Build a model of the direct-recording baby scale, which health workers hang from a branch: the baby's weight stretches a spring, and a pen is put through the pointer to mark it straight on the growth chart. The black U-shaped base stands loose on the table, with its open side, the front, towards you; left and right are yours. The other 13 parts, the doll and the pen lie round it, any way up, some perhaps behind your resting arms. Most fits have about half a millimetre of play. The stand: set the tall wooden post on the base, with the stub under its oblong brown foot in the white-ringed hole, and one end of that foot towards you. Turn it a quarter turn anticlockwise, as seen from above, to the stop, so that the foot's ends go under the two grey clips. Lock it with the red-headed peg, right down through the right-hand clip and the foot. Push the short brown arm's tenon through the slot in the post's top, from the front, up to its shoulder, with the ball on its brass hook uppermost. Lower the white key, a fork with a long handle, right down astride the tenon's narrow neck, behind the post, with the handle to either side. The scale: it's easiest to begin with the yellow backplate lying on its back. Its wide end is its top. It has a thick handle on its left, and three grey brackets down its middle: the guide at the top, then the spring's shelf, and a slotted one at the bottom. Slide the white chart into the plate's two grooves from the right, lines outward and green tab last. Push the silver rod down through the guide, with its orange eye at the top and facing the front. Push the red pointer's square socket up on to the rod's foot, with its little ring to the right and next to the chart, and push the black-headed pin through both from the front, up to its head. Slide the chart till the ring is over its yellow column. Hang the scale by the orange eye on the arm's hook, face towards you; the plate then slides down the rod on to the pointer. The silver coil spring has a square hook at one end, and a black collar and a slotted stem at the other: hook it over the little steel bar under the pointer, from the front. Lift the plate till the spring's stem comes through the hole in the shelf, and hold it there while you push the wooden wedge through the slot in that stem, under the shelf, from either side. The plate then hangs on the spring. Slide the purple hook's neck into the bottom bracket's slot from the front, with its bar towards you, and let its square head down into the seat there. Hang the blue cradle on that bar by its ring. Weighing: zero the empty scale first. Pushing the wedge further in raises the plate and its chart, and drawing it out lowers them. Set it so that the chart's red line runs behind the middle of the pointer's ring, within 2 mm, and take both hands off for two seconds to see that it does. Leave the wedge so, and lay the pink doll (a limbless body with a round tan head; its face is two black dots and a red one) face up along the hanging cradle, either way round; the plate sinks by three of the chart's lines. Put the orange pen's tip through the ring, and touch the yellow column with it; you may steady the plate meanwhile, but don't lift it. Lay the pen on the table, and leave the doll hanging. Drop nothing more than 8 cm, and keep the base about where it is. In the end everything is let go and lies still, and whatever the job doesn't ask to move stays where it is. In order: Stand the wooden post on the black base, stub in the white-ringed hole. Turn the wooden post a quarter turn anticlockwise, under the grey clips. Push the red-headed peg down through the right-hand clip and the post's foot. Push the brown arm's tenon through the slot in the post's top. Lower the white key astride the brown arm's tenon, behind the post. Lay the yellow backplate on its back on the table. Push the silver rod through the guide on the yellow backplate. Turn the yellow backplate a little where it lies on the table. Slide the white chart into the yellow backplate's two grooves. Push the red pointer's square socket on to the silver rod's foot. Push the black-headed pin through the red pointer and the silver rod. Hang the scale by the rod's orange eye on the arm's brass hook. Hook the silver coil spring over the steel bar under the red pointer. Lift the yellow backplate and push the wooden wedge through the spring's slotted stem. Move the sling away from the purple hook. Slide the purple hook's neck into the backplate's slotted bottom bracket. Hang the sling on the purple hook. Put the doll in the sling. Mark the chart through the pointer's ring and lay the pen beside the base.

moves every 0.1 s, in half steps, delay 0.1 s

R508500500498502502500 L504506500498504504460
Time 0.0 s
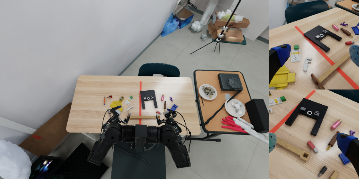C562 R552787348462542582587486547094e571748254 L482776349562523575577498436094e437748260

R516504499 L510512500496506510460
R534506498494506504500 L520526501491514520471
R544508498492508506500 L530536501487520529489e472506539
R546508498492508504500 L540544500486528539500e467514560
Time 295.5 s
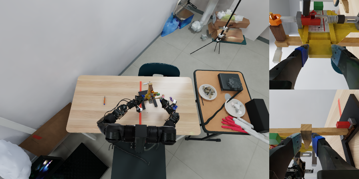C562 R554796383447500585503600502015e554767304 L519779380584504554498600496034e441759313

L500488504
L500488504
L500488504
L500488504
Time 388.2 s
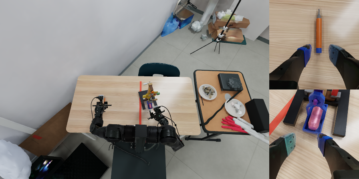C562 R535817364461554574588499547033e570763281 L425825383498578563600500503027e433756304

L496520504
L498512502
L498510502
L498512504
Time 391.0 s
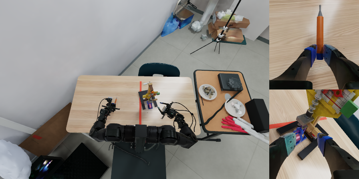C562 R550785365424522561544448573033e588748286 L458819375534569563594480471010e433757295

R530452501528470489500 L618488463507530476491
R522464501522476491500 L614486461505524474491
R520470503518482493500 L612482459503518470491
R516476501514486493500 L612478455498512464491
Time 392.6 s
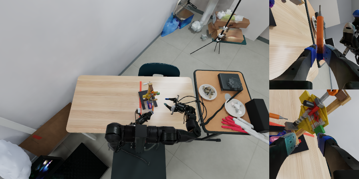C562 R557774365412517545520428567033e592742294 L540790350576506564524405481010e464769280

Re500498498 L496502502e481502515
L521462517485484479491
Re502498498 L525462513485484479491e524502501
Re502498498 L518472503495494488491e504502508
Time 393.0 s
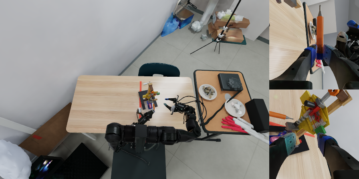C562 R557773365412516545520428566033e592742294 L542785352572504570516402488010e465770281

Re500500498 Le483502515
Re500500498 L496500504e483502517
Re500500498 Le485502517
Re500500498 Le485502517
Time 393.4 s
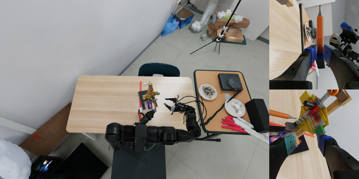C562 R557773365412517545520428566033e592742294 L542786353571505570517402490010e464770283

Re500500498 Le483502521
Re500500498 Le483500521
L516474509489488484491
Re500498498 L516474509489488484491e516502507
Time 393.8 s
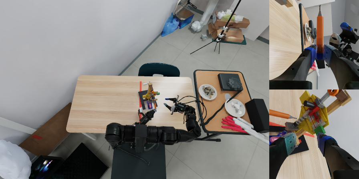C562 R557773365412517545520428566033e592742294 L542785354569506572516402493010e463770285

Re500498498 L514480501496496490491e501502516
Re500500498 Le483502521
Re500500498 Le483500523
Re500500498 Le483500523
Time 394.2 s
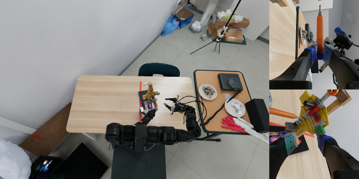C562 R557773365412517545520428566033e592742294 L544782354568503573510401495010e464770287

Re500498498 Le483500525
Re502498498 Le483500525
L516474509489488486491
L521462519483482479491
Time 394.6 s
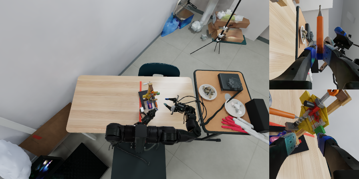C562 R557773365412517545520428566033e592742294 L544782355565505576510401498010e464770290

L519468511491490484491
L502498502496496496491
L498506500
L498506498
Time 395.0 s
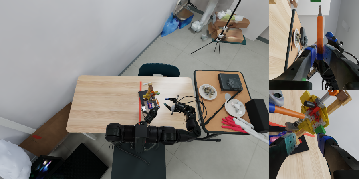C562 R557773365412517545520428567033e592742294 L548776357563502578502400501010e468771289

L498506498
L500504498
hold
hold
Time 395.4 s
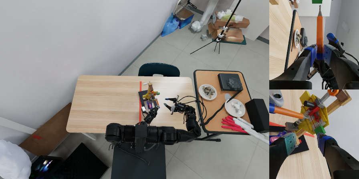C562 R557773365412517545520428566033e592742294 L547777357562503578501400502010e467771289

hold
hold
hold
hold
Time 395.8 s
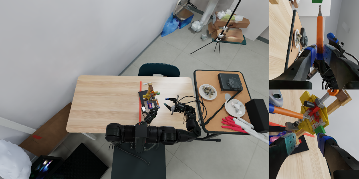C562 R557773365412517545520428566033e592742294 L547777357562503578501400502010e468771290

L498500508
L499498516498498498491
R500498500 L499496518e521500483
L501494516498498496491e525498479
L501500512496498496491
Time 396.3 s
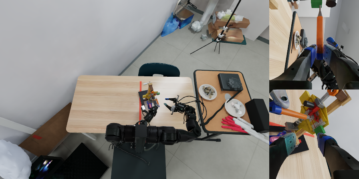C562 R557773365412517545520428566033e592742294 L547776360561503579501400503010e469771289

Re502498498 L500500506e508500498
L502498508498500498491
L502496510
L502494508
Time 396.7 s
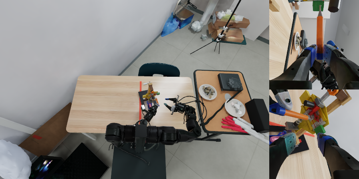C562 R557773365412517545520428567033e592742294 L546777362561504580500400504010e471771288

L502496504
L502496500
L502496500
L502496500
L502496500
L502496500
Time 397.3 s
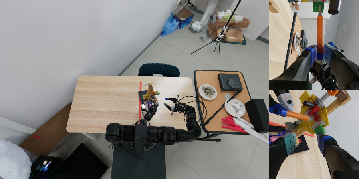C562 R557773365412517545520428566033e592742294 L547777362561504579500400504010e471771289

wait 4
Re502498498 Le496500506
L498496504500496498491
Re502498498 L498496504e496500510
L496498504500494502491
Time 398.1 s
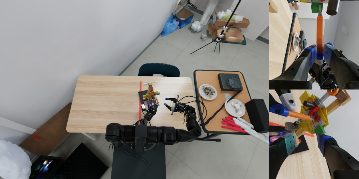C562 R557773365412517545520428566033e592742294 L546776363559503580498400505010e471771289

hold
hold
hold
hold
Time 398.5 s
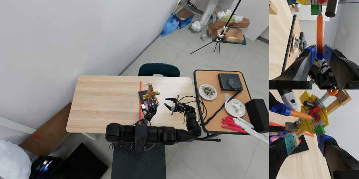C562 R557773365412517545520428567033e592742294 L546776363558504581499400505010e471771290

hold
hold
L494500502500506500491
L490498504500510500491
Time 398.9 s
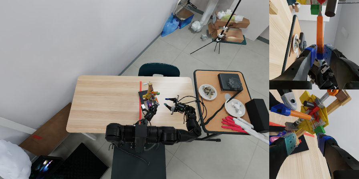C562 R557773365412517545520428567033e592741294 L547775362560503580499400505010e471771290

L484500507500510500491
L484500505498512500491
L490504500498506500491
L494506500
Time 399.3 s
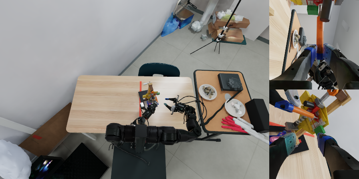C562 R557773365412517545520428566033e592741294 L544774364564503576500400504010e469771289

L498506498
L500506498
L500506496
L500506496
L500504498
hold
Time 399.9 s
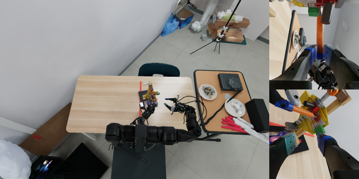C562 R557773365412517545520428566033e592741294 L544775364565503576500400505010e469771289

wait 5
L500504500
L500508498
L500506498
Le511498487
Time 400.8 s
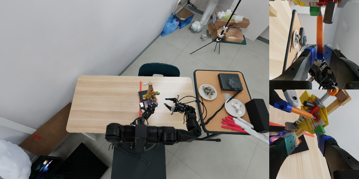C562 R557773365412517545520428566033e592741294 L544776364565503576500400505010e469771288

Le511498487
hold
L500496504
L500496502
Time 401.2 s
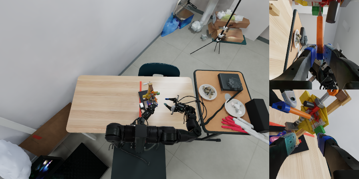C562 R557773365412517545520428566033e592741294 L544776363565504576500400506010e470771287

hold
L500498504
L498498504
hold
Le510498492
Le510498492
hold
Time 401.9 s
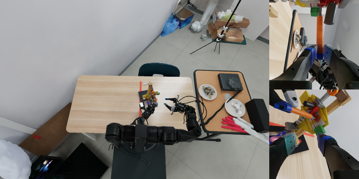C562 R557773365412517545520428566033e592741294 L544776364565504576500400505010e471770287

hold
hold
L500500502
hold
L500498504
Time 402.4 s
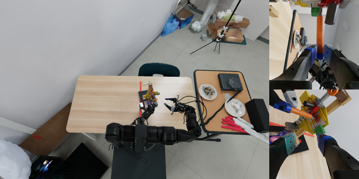C562 R557773365412517545520428566033e592741294 L544776364565504576500400505010e471770286

L500500504
L498500506e514498491
L498500506e516498491
hold
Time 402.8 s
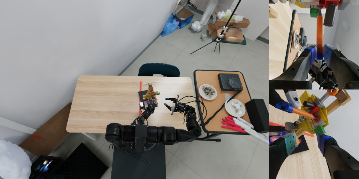C562 R557773365412517545520428566033e592741294 L543776365565503576499400505010e473770286

hold
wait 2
L500500502
L500500506
L500500508
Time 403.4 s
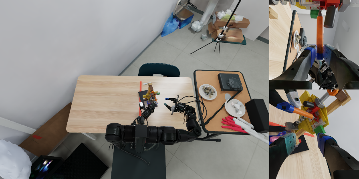C562 R557773365412517545520428566033e592741294 L543776365565503576499400505010e473770285

L498500510
L498500508
L498498506
hold
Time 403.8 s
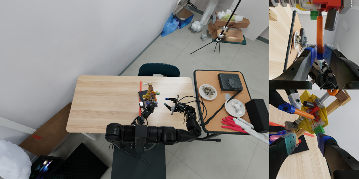C562 R557773365412517545520428566033e592741294 L543776366565504576500400505010e474770286

hold
hold
hold
hold
hold
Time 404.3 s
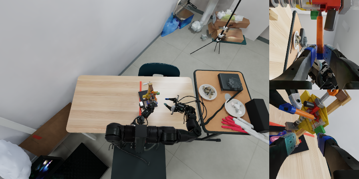C562 R557773365412517545520428566033e592741294 L543776366565504576500400505010e474770286

hold
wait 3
L500500502
L500498504
hold
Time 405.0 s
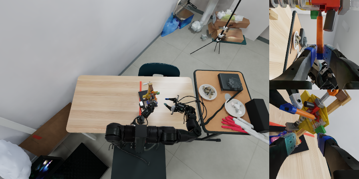C562 R557773365412517545520428566033e592741294 L543776367565503576500400505010e474770286

hold
hold
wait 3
L500498496500502500491
L500494492
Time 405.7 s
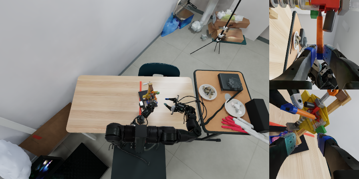C562 R557773365412517545520428566033e592741294 L543776367565504576500400505010e473770286

L499496488500504500491
L499498486500506500491
L499500482500506500491
L499500482500506500491
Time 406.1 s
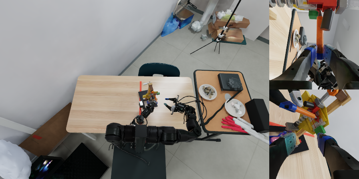C562 R557773365412517545520428566033e592741294 L543775365567504574500400505010e472770285

L499500480500506500491e499498480
L499500478500506500491e501496478
L497500480500504498491
L499498482500504500491
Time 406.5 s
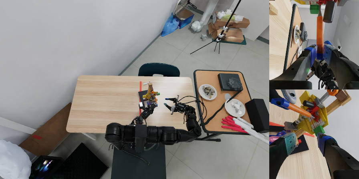C562 R557773365412517545520428566033e592741294 L543775362570503571499400505010e472770283

L499500482500504500491
L497502482
L497502488
L500500492
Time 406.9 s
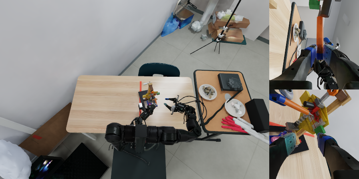C562 R557773365412517545520428566033e592741294 L542774360571503571499400505010e471770282

L502502494
L502504494
L502502494
L502502494
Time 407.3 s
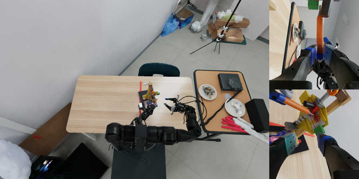C562 R557773365412517545520428566033e592741294 L542774360571503571499400505010e471770281

L500502496
hold
hold
hold
hold
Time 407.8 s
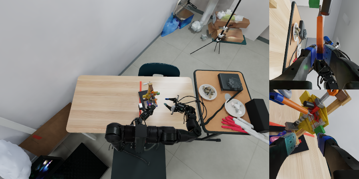C562 R557773365412517545520428566033e592741294 L542774359571503570499400505010e470770281

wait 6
L498506490500506500491
L493512482500510500491
L481526475504516510491
L473536471509522520491
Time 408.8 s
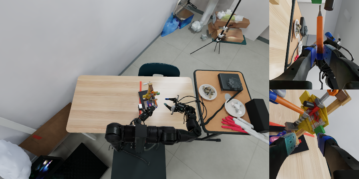C562 R557773365412517545520428566033e592741294 L540778354578506563505400503010e465769281

L459554478518524539491e454496500
L449562488526526553491e454494506
L444566493529524559491
L446568490531526561491
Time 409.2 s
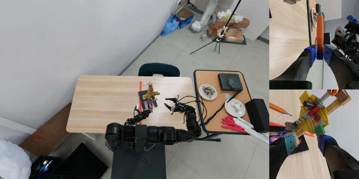C562 R557773365412517545520428566033e592741294 L532791350583524551536408485010e456768282

L446564492533528561491
L448566490531530561491
L448566492531528559491
L448566492531528559491
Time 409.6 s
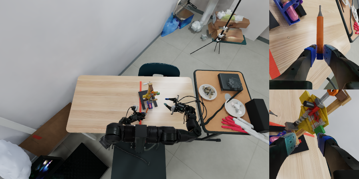C562 R557773365412517545520428566033e592741294 L520805348576549543565438455010e446766287

L446570490529526561491
L446570490529526561491
L452562492524524553491
L458554494522520545491
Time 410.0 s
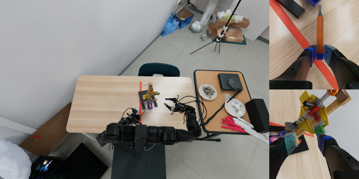C562 R557773365412517545520428566033e592741294 L509819345559569542571480433010e441763290

L470544499515514531491
L480540499509510522491
L488534505507504512491e514508499
L498530504e518510497
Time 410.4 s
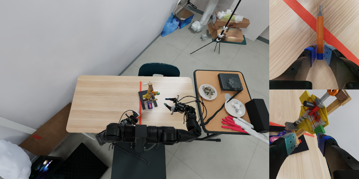C562 R557773365412517545520428566033e592741294 L503828344548576543567499426010e441763291

L504522504
L500518502
L502508504
L498506502
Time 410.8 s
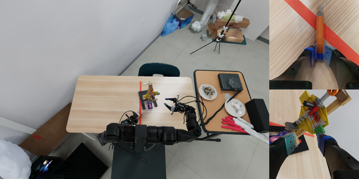C562 R557773365412517545520428566033e592741294 L504830345550574544568499426010e443764291

L496506500
L496506500
L496506502
L496506502
L496506500
L496506500
L498504500
L498502500500500500491
L500502500500500500516
L498502500500500500516
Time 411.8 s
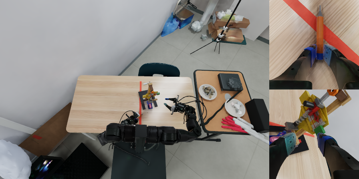C562 R557773365412517545520428566033e592741294 L504831345550575544567499426018e443764291

L500500502500500500512
hold
hold
hold
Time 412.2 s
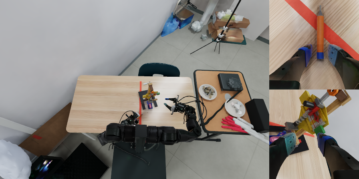C562 R557773365412517545520428566033e592741294 L504831345550575544567499426025e441764290

hold
L492468492
L483436487
L473422483
L469422483
L463426480
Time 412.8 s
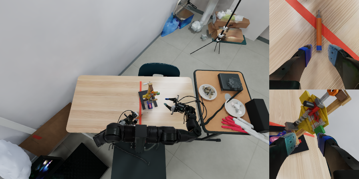C562 R557773365412517545520428566033e592741294 L499818342550575544567499426025e434758288

L463428480
L479456489
L496484496
hold
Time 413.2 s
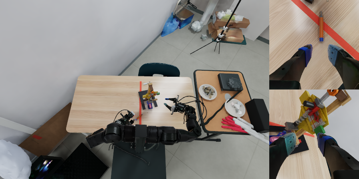C562 R557773365412517545520428566033e592741294 L494809339550575544567499425025e427752286

hold
hold
hold
hold
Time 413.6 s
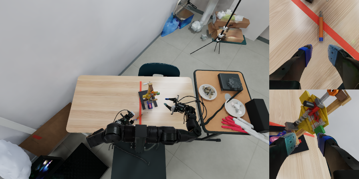C562 R557773365412517545520428566033e592741294 L494809339550575544567499426025e427752286

hold
hold
hold
hold
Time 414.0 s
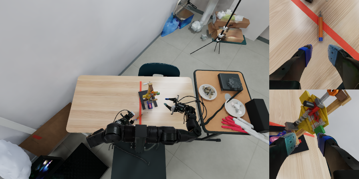C562 R557773365412517545520428566033e592741294 L494809339550575544567499426025e427752286

hold
hold
hold
hold
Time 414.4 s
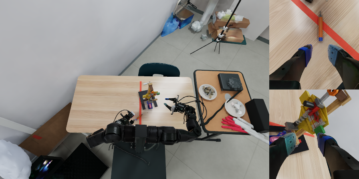C562 R557773365412517545520428566033e592741294 L494809339550575544567499426025e427752286

done
